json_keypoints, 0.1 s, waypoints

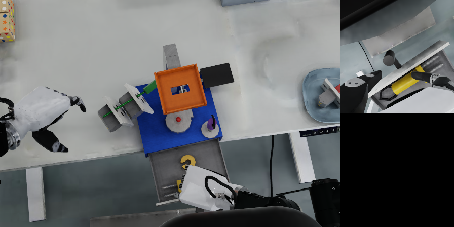R 219 -32 71, -13 8 -99, 43 90 1, 41, tips -15 114 193, -15 180 201, -26 128 150, -48 134 144, -69 139 137. L 368 221 193, -26 -58 -77, 91 -40 0, 83, tips 57 104 193, 57 206 200, 60 136 146, 80 139 136, 101 145 128. Camera 95 35 1181, 29 -1 -96, -5 -100 0
{"right": {"points": [234.3, -41.0, 189.8, 206.2, -59.6, 70.7, 232.3, -4.4, 71.5], "thumb": [-15.0, 113.8, 192.8], "index": [-15.4, 180.3, 200.9], "middle": [-26.3, 127.7, 149.8], "ring": [-47.8, 134.2, 143.6], "little": [-68.8, 139.5, 137.5]}, "left": {"points": [398.7, 291.6, 284.8, 414.6, 200.7, 192.5, 320.5, 242.3, 192.6], "thumb": [56.6, 104.3, 193.2], "index": [57.0, 206.1, 199.7], "middle": [59.8, 135.5, 146.3], "ring": [79.8, 139.4, 136.4], "little": [100.7, 144.7, 128.5]}}

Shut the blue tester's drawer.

{"right": {"points": [225.9, -45.0, 185.3, 196.5, -62.3, 66.7, 221.1, -10.2, 67.0], "thumb": [-15.0, 113.7, 192.8], "index": [-15.4, 180.4, 200.9]}, "left": {"points": [398.7, 291.5, 284.6, 415.7, 200.0, 192.2, 319.0, 242.9, 192.5], "thumb": [56.7, 105.9, 193.4], "index": [57.3, 204.9, 200.0]}}
